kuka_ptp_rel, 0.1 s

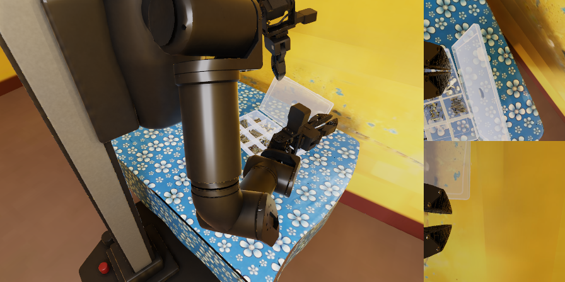R joints 11 -27 25 -95 -18 -22 -26, 493 -229 168, 100 -2 0, -2 -100 0, 14. L joints -96 22 -105 -85 153 38 59, 483 7 211, 22 -8 -97, -32 -95 1, 0. Camera -205 -534 697, 42 59 -69, 81 -58 0

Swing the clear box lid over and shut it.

R: PTP_REL {A1 0.91, A2 -1.27, A3 -0.88, A4 -1.11, A5 -1.05, A6 0.25, A7 0.24}
R: GRIP(22.6)
L: PTP_REL {A1 -0.19, A2 -1.97, A3 -0.14, A4 4.68, A5 -0.36, A6 2.24, A7 -1.45}
